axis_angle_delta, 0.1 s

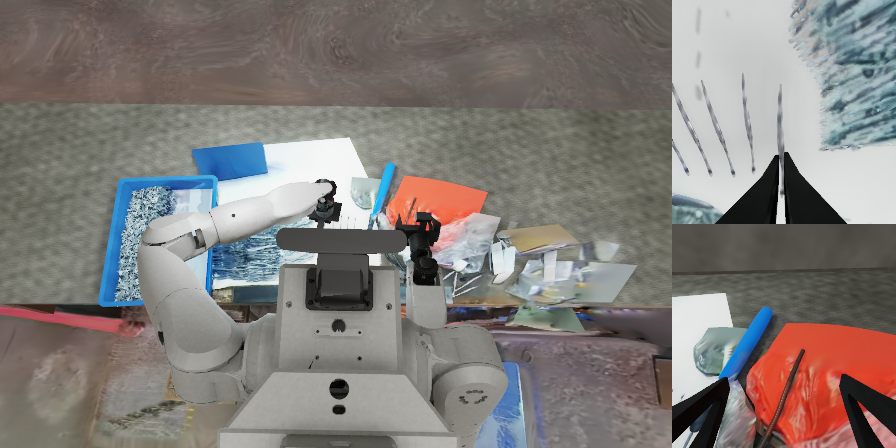R 448 -236 138, 93 2 -38, 2 -100 -1, 89. L 472 42 34, 0 0 -100, 16 99 0, 4. Camera -28 11 1285, 36 0 -93, 3 -100 1

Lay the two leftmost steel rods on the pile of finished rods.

right position: -0.1 -0.1 -0.2; gripper: 8.9
left position: -1.0 3.3 1.1; rotation: -0.70 -0.65 0.29 0.3; gripper: 0.0
